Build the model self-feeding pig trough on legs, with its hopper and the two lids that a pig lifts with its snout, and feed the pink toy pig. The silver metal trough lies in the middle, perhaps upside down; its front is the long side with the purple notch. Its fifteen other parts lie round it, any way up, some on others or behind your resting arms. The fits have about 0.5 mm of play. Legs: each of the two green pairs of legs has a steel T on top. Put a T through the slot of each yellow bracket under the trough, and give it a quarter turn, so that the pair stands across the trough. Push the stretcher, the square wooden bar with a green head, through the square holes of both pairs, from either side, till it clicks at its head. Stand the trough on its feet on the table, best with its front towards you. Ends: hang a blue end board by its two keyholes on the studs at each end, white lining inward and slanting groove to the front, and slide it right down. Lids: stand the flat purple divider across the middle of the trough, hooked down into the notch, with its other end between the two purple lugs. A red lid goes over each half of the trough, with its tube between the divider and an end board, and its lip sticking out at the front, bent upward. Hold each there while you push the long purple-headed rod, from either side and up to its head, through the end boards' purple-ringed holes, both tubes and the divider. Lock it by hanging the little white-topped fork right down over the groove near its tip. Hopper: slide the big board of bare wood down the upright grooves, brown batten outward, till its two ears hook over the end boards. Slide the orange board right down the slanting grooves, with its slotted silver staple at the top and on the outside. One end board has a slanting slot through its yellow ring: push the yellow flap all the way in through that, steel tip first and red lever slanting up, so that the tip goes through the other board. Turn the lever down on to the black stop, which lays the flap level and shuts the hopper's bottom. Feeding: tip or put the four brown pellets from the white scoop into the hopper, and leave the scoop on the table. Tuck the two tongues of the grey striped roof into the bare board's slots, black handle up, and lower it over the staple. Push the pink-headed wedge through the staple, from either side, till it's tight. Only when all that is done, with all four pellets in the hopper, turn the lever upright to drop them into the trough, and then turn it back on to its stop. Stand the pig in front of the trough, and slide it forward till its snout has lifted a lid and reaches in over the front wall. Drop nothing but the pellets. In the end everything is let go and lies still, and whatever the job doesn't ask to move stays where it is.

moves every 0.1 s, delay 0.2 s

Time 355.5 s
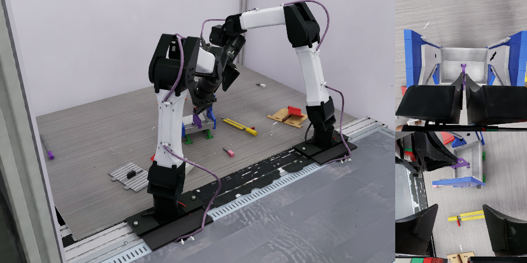C530 R518650580446562443464544582083 L498664562469571563590500544005

L500508500
L500506500
L499504500
L499503500
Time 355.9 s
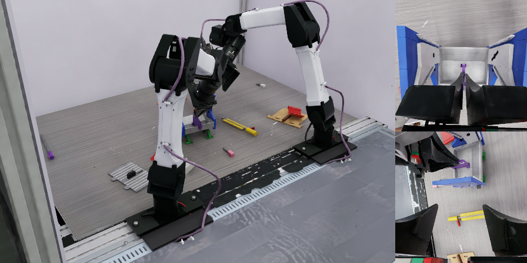C530 R518650580446562443464544582083 L498666562469572563590500544005

L499503500
L499503500
L499503500
L499502500
L499502500
L499502500
L499502500
L500502500
L499502500
L500502500
L500502500
L500502500500500501526
L500502500500500501526
L499502500500500500523
